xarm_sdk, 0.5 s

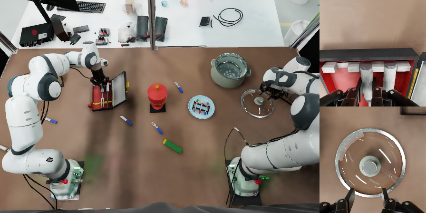R 429 -723 146, 0 0 -100, -69 -72 0, 51. L 584 389 23, -36 -3 -93, 10 -100 0, 18. Camera -150 -28 1208, 44 -1 -90, -1 -100 0
right.set_servo_cartesian([429.3, -723.0, 145.6, -180.0, 0.0, -43.6])
right.set_gripper_position(488)
left.set_servo_cartesian([584.3, 388.8, 22.8, -179.8, 21.2, 5.7])
left.set_gripper_position(178)

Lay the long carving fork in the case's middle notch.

right.set_servo_cartesian([434.8, -727.5, 128.6, -180.0, 0.0, -43.6])
right.set_gripper_position(574)
left.set_servo_cartesian([586.3, 387.8, 21.9, -179.8, 21.2, 5.7])
left.set_gripper_position(321)
